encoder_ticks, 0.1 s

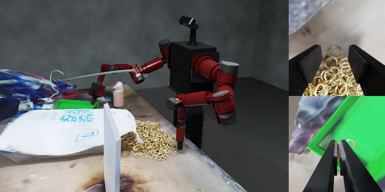R joints 159 -86 41 44 46 -72 -161, 625 -320 69, 41 19 -89, 20 -97 -12, 3. L joints -5 35 27 -118 98 -69 -34, 263 397 29, 0 0 -100, 50 87 0, 44. Camera 942 1678 847, -32 -88 -34, -94 34 0
3860,1066,2511,2548,2566,1225,215,3,1987,2445,2351,707,3166,1263,1667,44

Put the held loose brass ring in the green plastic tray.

3860,1049,2504,2497,2571,1259,195,0,1983,2444,2358,706,3165,1268,1667,44
